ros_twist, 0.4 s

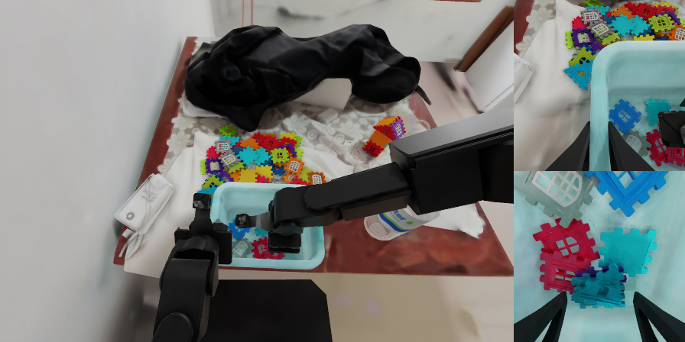R 362 -41 38, -1 0 -100, 100 -4 -1, 66. L 362 114 120, 70 -3 -71, -4 -100 0, 16. Base. Camera 216 25 609, 50 -1 -87, 0 -100 1

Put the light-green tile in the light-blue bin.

right_twist: {linear: {x: -0.015, y: -0.004, z: 0.067}, angular: {x: -0.05, y: 0.02, z: 0.00}}
right_gripper: {position: 0.066}
left_twist: {linear: {x: 0.000, y: 0.000, z: 0.000}, angular: {x: 0.00, y: 0.00, z: 0.00}}
left_gripper: {position: 0.011}
cmd_vel: {linear: {x: 0.000, y: 0.000}, angular: {z: 0.000}}
